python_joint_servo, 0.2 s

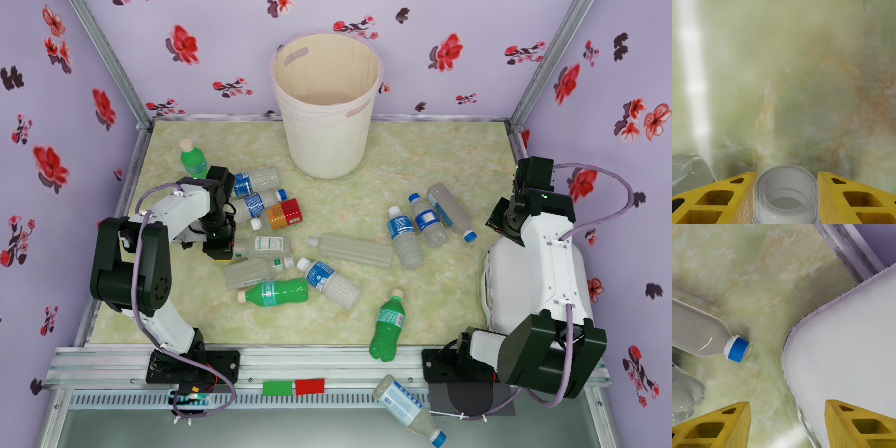R joints -13 70 63 -60 9 20, 260 -396 172, 34 -25 -91, -58 -81 1, 37. L joints -9 98 61 -56 -1 -103, 277 263 38, -3 2 -100, 100 6 -3, 29. Camera -165 0 946, 49 -1 -87, -1 -100 1
right.servo_j([-0.228, 1.220, 1.099, -1.043, 0.165, 0.353])
right.gripper.move(0.037)
left.servo_j([-0.163, 1.703, 1.071, -0.970, -0.020, -1.793])
left.gripper.move(0.029)

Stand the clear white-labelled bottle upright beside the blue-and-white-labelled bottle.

right.gripper.move(0.036)
left.servo_j([-0.166, 1.673, 1.237, -1.190, -0.019, -1.770])
left.gripper.move(0.000)
